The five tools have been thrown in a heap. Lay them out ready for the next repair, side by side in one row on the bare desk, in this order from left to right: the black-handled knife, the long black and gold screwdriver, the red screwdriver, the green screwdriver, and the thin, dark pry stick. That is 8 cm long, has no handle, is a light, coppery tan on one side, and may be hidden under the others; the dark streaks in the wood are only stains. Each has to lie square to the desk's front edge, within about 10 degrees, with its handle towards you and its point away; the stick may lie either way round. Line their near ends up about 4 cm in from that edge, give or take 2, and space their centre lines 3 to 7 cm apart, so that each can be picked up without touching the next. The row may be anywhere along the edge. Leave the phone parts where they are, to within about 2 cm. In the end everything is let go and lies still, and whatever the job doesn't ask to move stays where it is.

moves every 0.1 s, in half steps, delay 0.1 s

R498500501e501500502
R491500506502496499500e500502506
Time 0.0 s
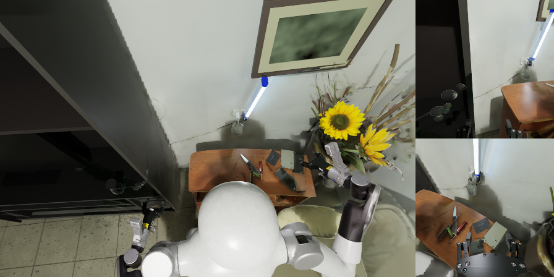C561 R612741354462556574589499546070e622746241 L428772311519524595598499480069e441723180

R478500512504492499500e499504513
R468500519506488498500e501506518
R457498526509484495500e500508525
R448496530511480495500e501508533
R436494532513476494500e500508539
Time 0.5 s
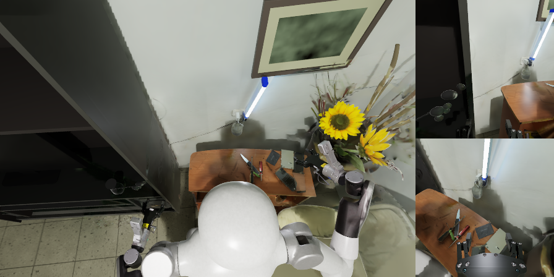C561 R603742359455553572582494556070e622748246 L428772311519524595598499480069e441723180

R426494534512472493500e501508543
R416492533514468492500e501508549
R407488533518466491500e499506552
R399488531520464489500e498504554
R393488527521460486500e499502558
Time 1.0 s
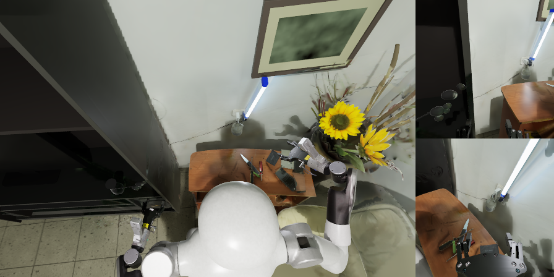C561 R581741367440548564562479575070e621749257 L428772311519524595598499480069e441723180

R389486519523458486500e498498563
R388486513524456483500e498494563
R384490506526454481500e499490565
R385492498528454480500e499486565
R390498490527452478500e499482565
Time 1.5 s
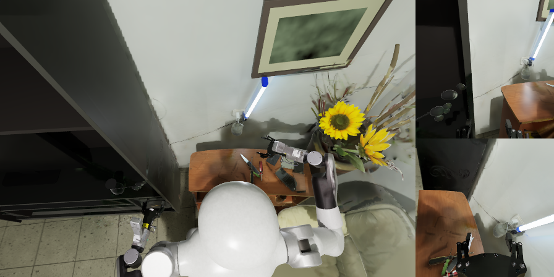C561 R552739369425547546524454585070e621747272 L428772311519524595598499480069e441723180

R396504484526452474500e499476566
R405510478528450472500e499470566
R414516471530450471500e500466562
R428524470527452470500e499464558
R440532468527452468500e499460556
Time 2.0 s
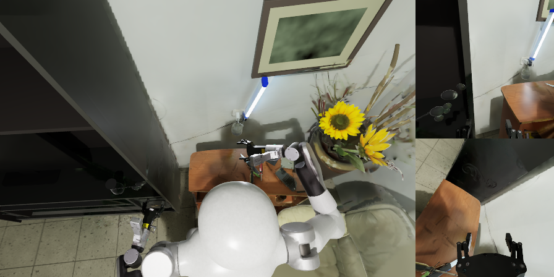C561 R528744362422557524474435571070e621741287 L428772311519524595598499480069e441723180

R455538471527452468500e499456552
R471546470526452466500e502452547
R489550474524454465500e503450543
R504552478521458463500e502448539
R519552485521460463500e503448534
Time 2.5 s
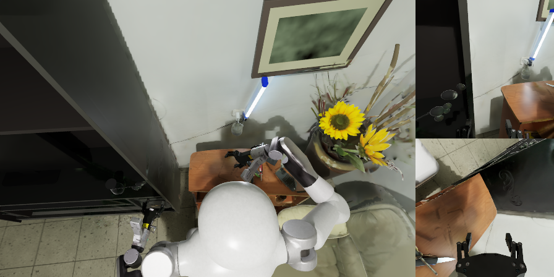C561 R522758354436576507431438537070e621730298 L428772311519524595598499480069e441723180

R532552487519460464500e503448528
R544550492517462464500e504448524
R553548498515466465500e503450520
R563544502513468465500e504452515
R569538504510470466500e504454514
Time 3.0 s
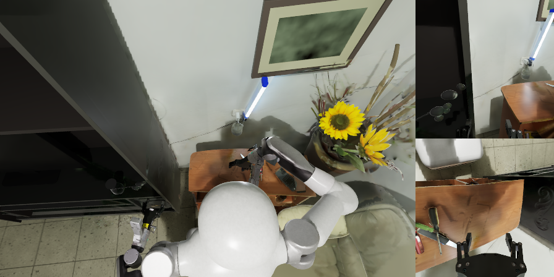C561 R533771351461592500408461501070e621718304 L428772311519524595598499480069e441723180

R572532506508474467500e505456509
R573526509508478469500e504458507
R571520510507478473500e505462503
R569516511504482476500e506466500
R565512510503484479500e504470501
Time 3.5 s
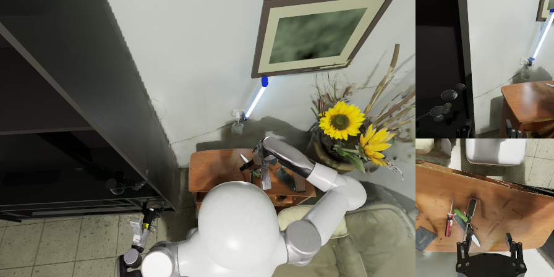C561 R550779351486599499403486479070e622709306 L428772311519524595598499480069e441723180

R560508509503486481500e504474499
R552506507502490483500e504478499
R541504506503492487500e504482499
R529500507502494491500e502488499
R518498504e502492499
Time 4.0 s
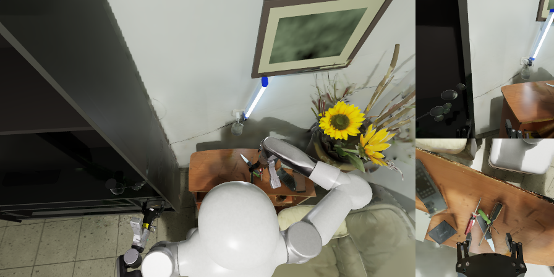C561 R562781353499600500405499470070e623704306 L428772311519524595598499480069e441723180

R509498502e500496500
R502500501
hold
hold
hold
R501506502503486503460
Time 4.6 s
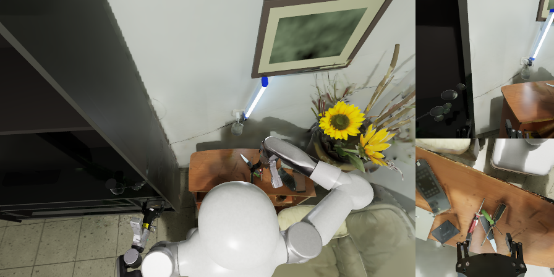C561 R563781353500600500405500470070e624704305 L428772311519524595598499480069e441723180

R501512504506470509460
R504518499507466512462
R503518497505468511481e519500476
R504514493500482506492e510486489
R506506500502482506500
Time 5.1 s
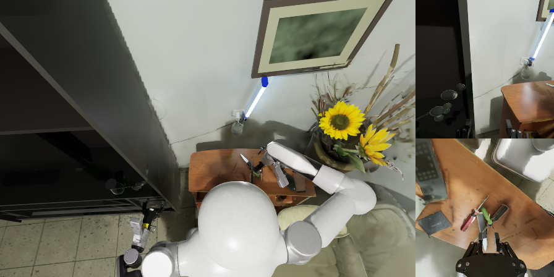C561 R563784353491600504416494446023e627705301 L428772311519524595598499480069e441723180

R503506505505476509500
R507506502504478507500
R504504501502482508500
R502508499502480508500
R505508503502482506500
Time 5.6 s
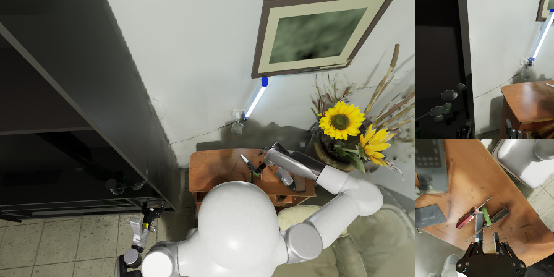C561 R563786354482598505429491430023e628700300 L428772311519524595598499480069e441723180

R504508501500486506500e500476500
R502508501500486506500e498470501
R504502507503482505500
R502504506504482507500
R503506503502484508500
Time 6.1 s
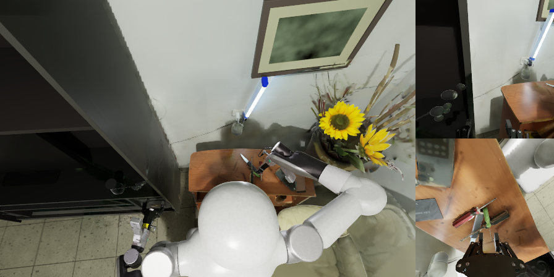C561 R563788354476597502442487420023e628696300 L428772311519524595598499480069e441723180

R503506503500484506500
R503506503500482506500e494482508
R501506504500482508500e492482508
R503504505502482506500
R502502506501490502500
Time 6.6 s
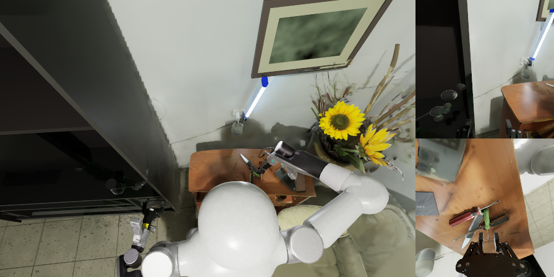C561 R563790354469595497456483412023e628694300 L428772311519524595598499480069e441723180

hold
hold
hold
hold
R496512499
R491522498
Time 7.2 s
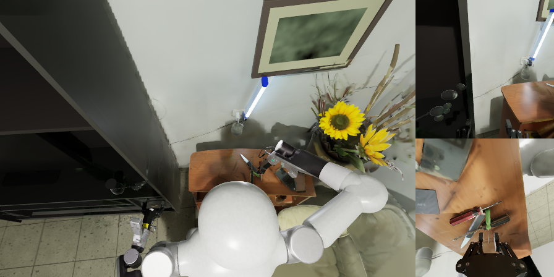C561 R563790355469595497457484411023e627694301 L428772311519524595598499480069e441723180

R491530496
R491532496
R491532496
R490532494
R489530497
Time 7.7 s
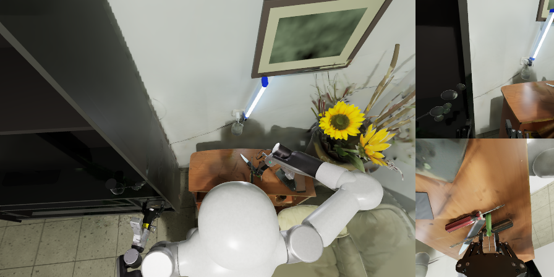C561 R561798355470595497457484411023e625696304 L428772311519524595598499480069e441723180

R491524496
R495516497
R498512499
R498510499
R496510499
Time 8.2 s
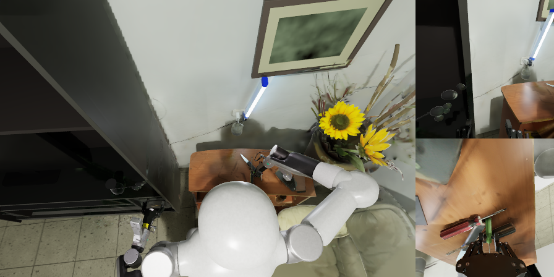C561 R560801354470595497457483411023e624698305 L428772311519524595598499480069e441723180

R498508499500500500493
R498506501500500500493
R500504500500500500480
R500504500500500500483
R501504498500500500490
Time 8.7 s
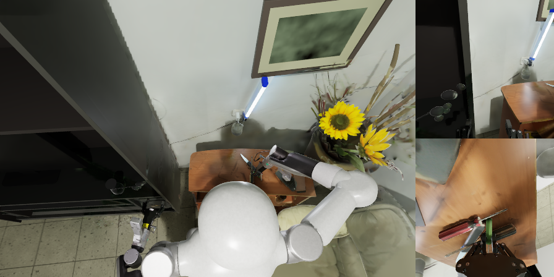C561 R559802355469595497457483411011e623698306 L428772311519524595598499480069e441723180

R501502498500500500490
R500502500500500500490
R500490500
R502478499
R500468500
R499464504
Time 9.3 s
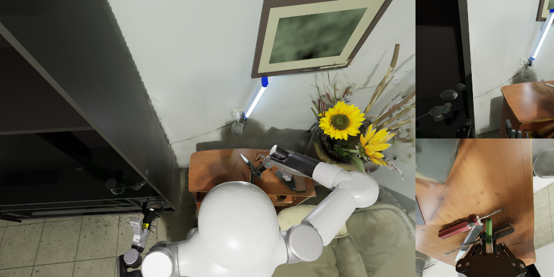C561 R559800354470595496457483411011e624697305 L428772311519524595598499480069e441723180

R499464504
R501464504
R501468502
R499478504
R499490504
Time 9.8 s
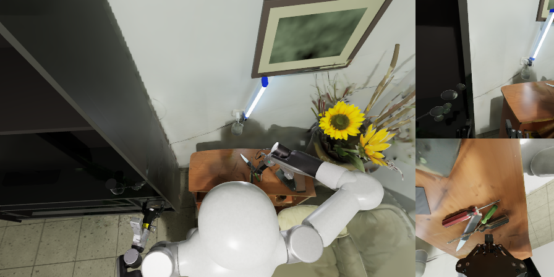C561 R559793354469595497457483411000e625695303 L428772311519524595598499480069e441723180

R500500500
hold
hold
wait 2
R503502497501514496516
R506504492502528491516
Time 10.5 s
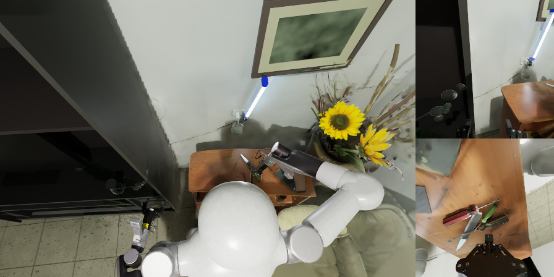C561 R560793355471596499453485413002e626696302 L428772311519524595598499480069e441723180

R507508486502530491514
R505508486502528491500
R503506489498518494500
R503504489498516494500
R506504492500520494500e498490501
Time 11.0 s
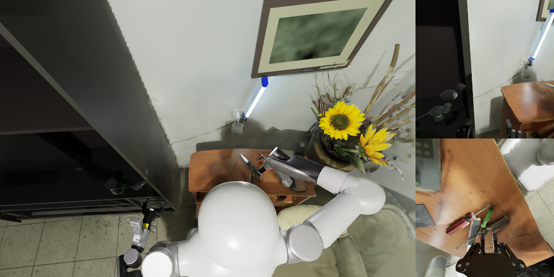C561 R561794352478597506434490426016e628698300 L428772311519524595598499480069e441723180

R503506489500518494500e497486503
R505502497502516493500
R501500496500516494500
R501502496498518494500
R499502496499514496500
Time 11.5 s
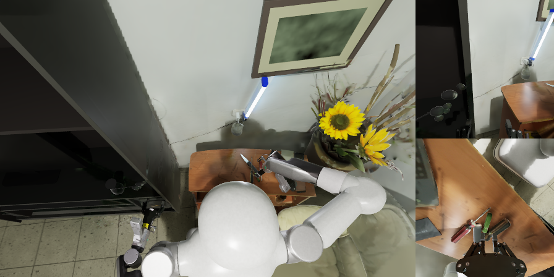C561 R562796350485599509421494439016e627697301 L428772311519524595598499480069e441723180

R501504496501512496500
R502504493500514494500
R502506491498516494500e490486511
R500504494499512496500e490484511
R502500499501512496500
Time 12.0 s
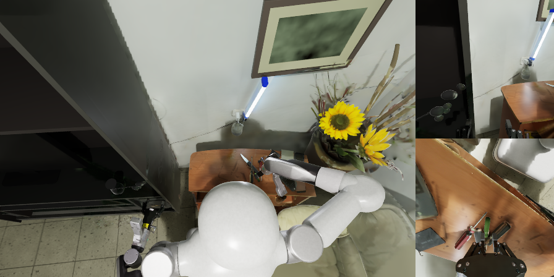C561 R563797349491599510414497450016e626696302 L428772311519524595598499480069e441723180

R501500498500516494500
R501502496498516494500
R499500496499512496500
R500500500499506498500
hold
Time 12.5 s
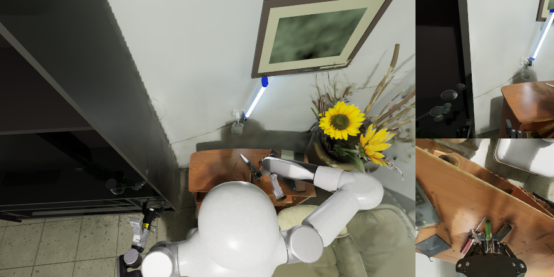C561 R564798347496599510408500460016e625695304 L428772311519524595598499480069e441723180

hold
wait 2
R499510502
R499522502
R500532500
R500534500
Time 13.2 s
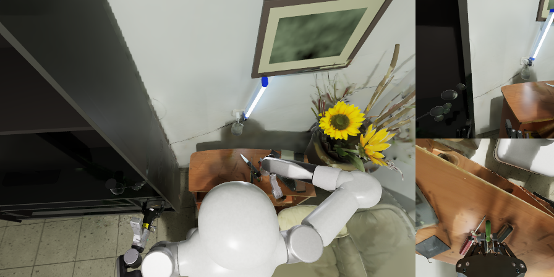C561 R564801349495599510408500460016e624696305 L428772311519524595598499480069e441723180

R500532500
R499522498
R499514496
R499512498
R500512500
